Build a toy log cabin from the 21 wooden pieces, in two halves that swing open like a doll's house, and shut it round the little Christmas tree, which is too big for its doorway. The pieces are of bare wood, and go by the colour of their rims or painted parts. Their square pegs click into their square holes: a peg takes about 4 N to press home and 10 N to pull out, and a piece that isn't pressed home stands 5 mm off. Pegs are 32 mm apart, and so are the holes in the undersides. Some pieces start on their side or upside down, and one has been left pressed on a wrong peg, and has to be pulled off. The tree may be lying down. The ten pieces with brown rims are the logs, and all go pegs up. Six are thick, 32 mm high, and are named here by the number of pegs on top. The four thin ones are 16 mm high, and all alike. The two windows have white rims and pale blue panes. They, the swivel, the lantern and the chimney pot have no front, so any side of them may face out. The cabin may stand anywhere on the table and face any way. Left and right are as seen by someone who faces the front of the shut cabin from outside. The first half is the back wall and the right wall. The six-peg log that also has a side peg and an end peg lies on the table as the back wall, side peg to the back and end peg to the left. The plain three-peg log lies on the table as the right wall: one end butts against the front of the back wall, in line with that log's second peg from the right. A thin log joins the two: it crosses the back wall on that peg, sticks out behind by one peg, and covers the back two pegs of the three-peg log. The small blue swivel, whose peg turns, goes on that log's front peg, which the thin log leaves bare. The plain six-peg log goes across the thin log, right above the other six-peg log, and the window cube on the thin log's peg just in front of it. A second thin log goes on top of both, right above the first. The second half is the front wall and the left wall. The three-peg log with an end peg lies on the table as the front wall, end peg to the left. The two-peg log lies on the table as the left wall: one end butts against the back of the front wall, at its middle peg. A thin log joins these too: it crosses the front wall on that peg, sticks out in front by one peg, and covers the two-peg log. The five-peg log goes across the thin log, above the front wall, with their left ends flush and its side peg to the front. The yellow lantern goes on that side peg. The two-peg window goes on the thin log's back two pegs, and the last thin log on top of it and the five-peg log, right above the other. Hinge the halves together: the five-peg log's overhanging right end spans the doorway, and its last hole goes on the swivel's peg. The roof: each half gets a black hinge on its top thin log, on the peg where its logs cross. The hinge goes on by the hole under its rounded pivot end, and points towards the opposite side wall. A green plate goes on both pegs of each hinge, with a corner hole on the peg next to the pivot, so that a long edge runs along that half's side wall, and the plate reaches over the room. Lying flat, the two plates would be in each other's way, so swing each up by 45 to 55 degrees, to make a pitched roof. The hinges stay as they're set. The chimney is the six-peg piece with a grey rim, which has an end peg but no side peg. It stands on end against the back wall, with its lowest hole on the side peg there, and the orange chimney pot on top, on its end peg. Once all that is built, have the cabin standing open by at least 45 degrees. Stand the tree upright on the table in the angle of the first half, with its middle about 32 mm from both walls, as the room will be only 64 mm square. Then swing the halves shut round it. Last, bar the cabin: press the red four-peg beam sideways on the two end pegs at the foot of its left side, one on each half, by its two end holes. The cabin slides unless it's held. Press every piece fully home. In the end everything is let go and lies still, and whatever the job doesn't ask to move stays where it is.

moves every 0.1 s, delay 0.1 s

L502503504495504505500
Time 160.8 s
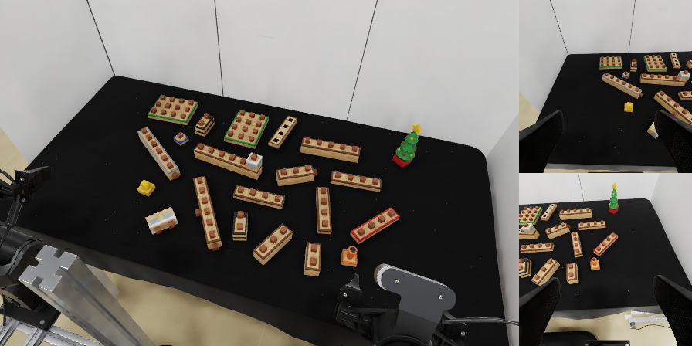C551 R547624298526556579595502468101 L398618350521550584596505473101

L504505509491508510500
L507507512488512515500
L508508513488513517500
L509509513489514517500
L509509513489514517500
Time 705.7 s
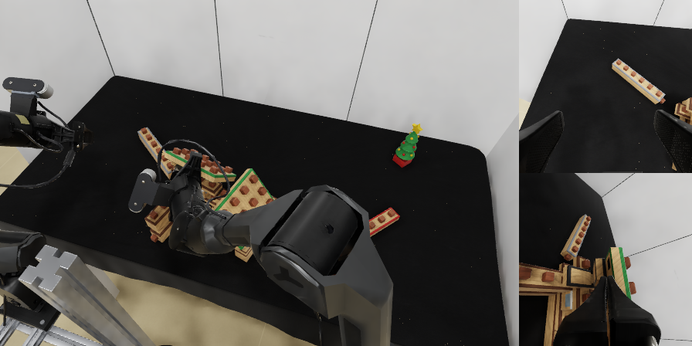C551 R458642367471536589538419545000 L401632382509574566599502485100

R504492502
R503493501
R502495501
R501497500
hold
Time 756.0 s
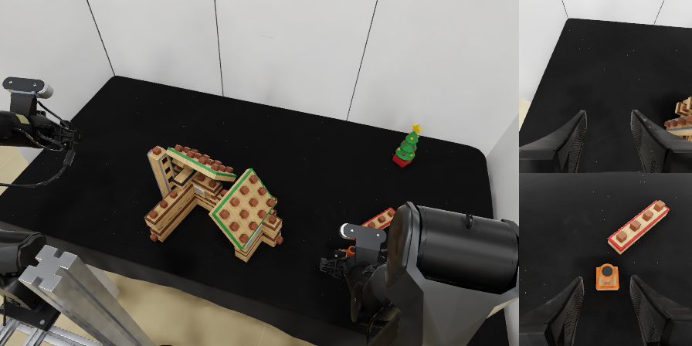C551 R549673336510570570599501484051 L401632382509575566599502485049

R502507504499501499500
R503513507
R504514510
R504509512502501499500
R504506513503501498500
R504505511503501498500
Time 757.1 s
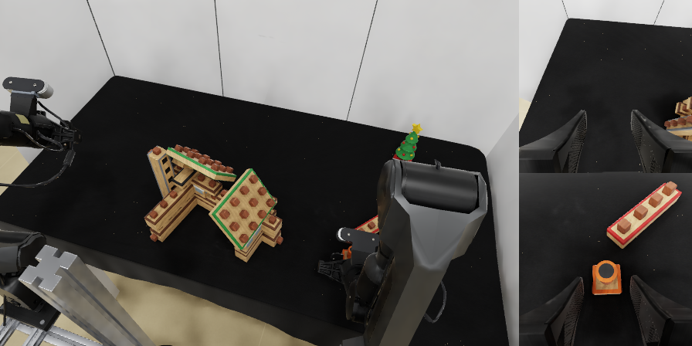C551 R549682339511571569598502482051 L401632382509575566599502485049

R503501507
R502499507
R502498506501500499460
R502498506501500499460
R502499505501500499463
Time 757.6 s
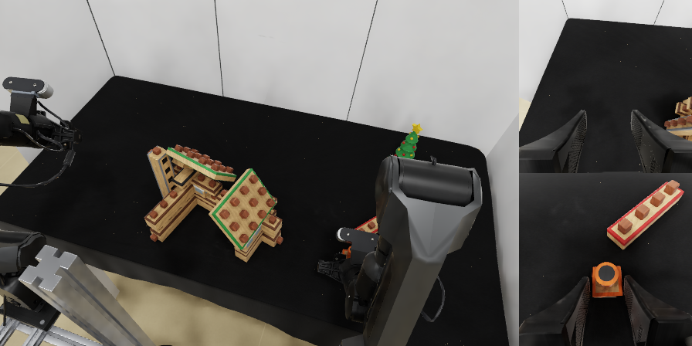C551 R549683339511571569598502482030 L401632382509575566599502485049

R502499504501500499470
R502499503500500499470
R501499502500500499470
hold
hold
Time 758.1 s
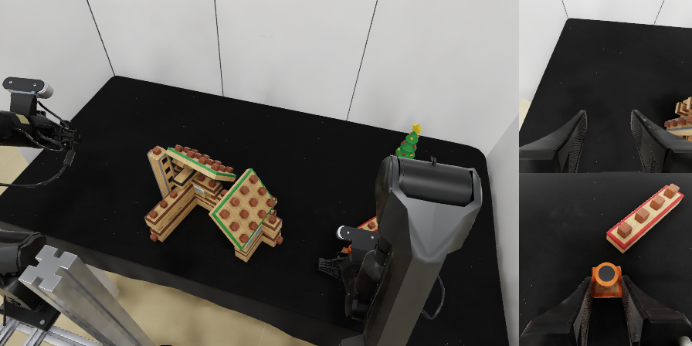C551 R550683340512571570598501482030 L401632382509575566599502485049

hold
hold
hold
hold
hold
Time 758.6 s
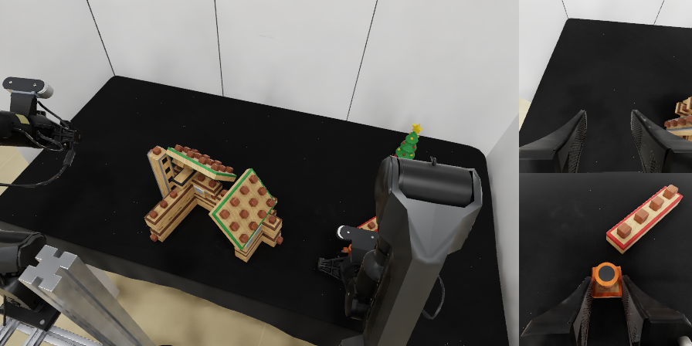C551 R550682341512570570598501482030 L401632382509575566599502485049

R501491502
R501481503
R498471511499498500490
R495467517498496500490
R489466530498493499490
R484468540497491499490
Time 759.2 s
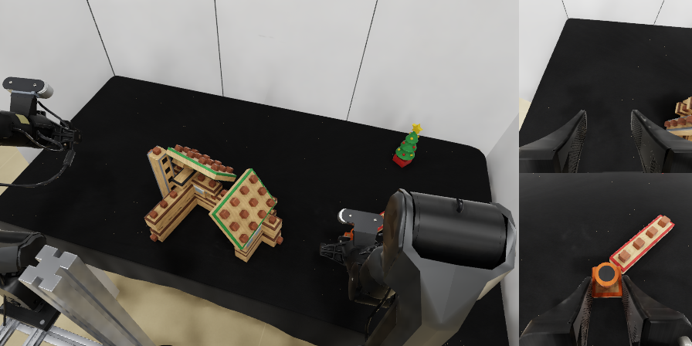C551 R549670347510569571599500486030 L401632382509575566599502485049

R478467545497489499490
R475466545497489499490
R472464542497489499490
R469464540498489499490
R466462537498488499490
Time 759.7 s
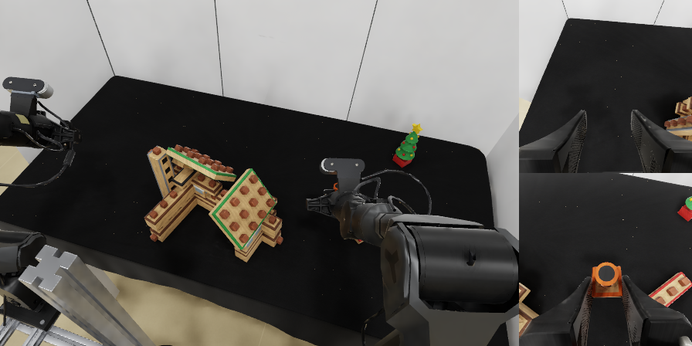C551 R538655367500571571600498502030 L401632382509575566599502485049

R463461534498488499490
R460462529497487499490
R458464526497487498490
R454468521497486498490
R451470518497486499490
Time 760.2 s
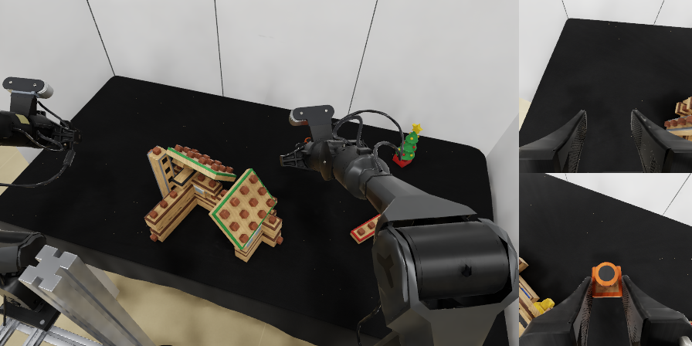C551 R521637380487571569598497521030 L401632382509575566599502485049

R454476512497487499490
R457482509497488499490
R460485506497488499490
R460488505498488499490
R459490503498488500490
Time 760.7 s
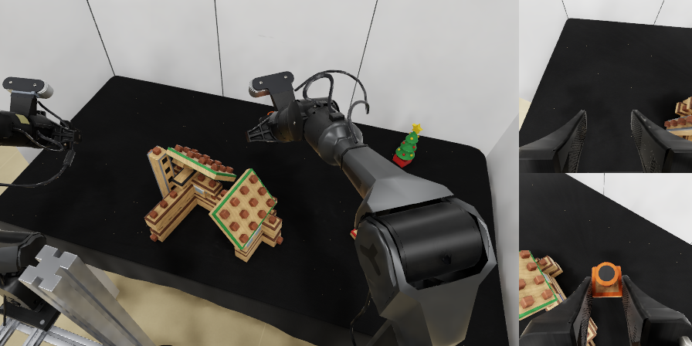C551 R500626385474572564591497541030 L401632382509575566599502485049

R458492502498488500490
R457494501498487500490
R457496500498487500490
R456498499499487500490
R456500497499487500490
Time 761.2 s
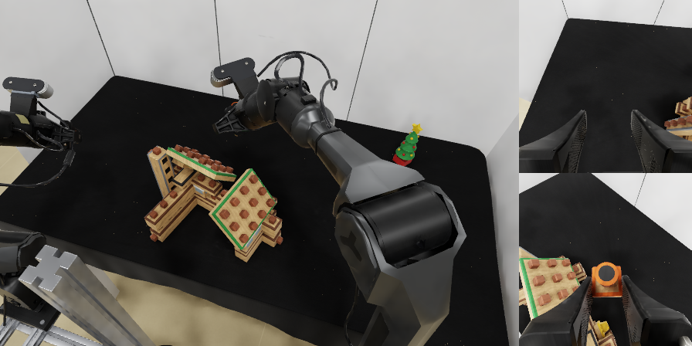C551 R482622384462572557582498557030 L401632382509575566599502485049

R455501496499487501490
R455502495499487501490
R470503497499491500490
R471503495499491500490
R467503493499490501490
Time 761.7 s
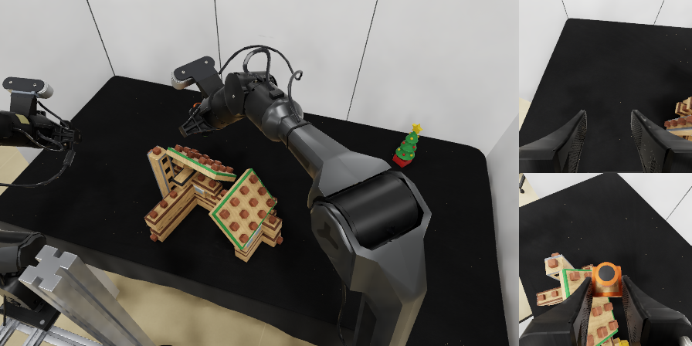C551 R468621382453572551573499568030 L401632382509575566599502485049

R459502491500488501490
R471503494500491501490
R472506493499491500490
R472508492499491500490
R471508491500491501490
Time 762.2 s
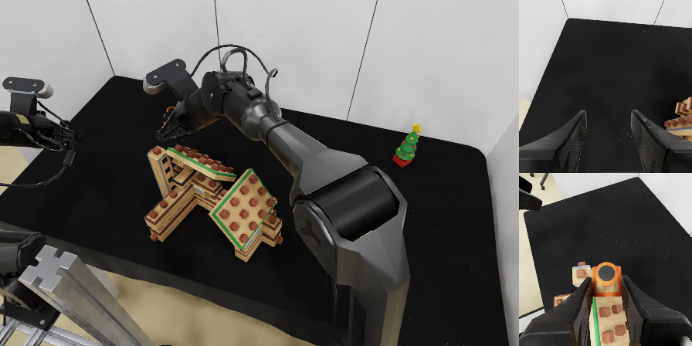C551 R454622378445571543561500579030 L401632382509575566599502485049

R472508491500492501490
R480506495500494501490
R488509499500497501490
R493512500
R495514501
